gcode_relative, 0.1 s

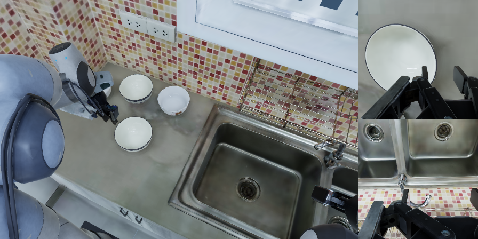R 347 -303 379, 44 0 -90, 0 100 0, 88. L 420 430 130, -1 -24 -97, -1 97 -24, 42. Camera 65 -30 962, 48 22 -85, 42 -91 0

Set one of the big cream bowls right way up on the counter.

T2 G91 G1 X0.0 Y-0.5 Z-0.8 A0.0 B0.0 C0.0 S41.6
